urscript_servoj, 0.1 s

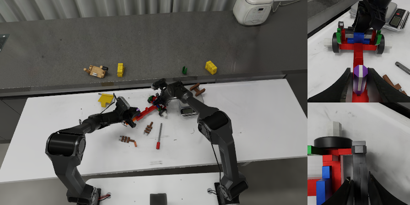R joints 26 126 -101 6 45 -9, 469 -48 45, 30 23 -92, 55 -83 -3, 17. L joints -8 104 -47 76 -44 -44, 379 89 96, 48 -73 -48, -84 -54 0, 16. Camera -98 10 933, 53 -1 -85, -5 -100 -2
servoj([0.4480, 2.2076, -1.7599, 0.1022, 0.7799, -0.1617]) # right
rq_move(212) # right
servoj([-0.1394, 1.8138, -0.8258, 1.3203, -0.7697, -0.7665]) # left
rq_move(215) # left

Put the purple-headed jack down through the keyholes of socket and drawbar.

servoj([0.4480, 2.2074, -1.7599, 0.0993, 0.7799, -0.1605]) # right
rq_move(255) # right
servoj([-0.1420, 1.8288, -0.8102, 1.2804, -0.7891, -0.7087]) # left
rq_move(255) # left
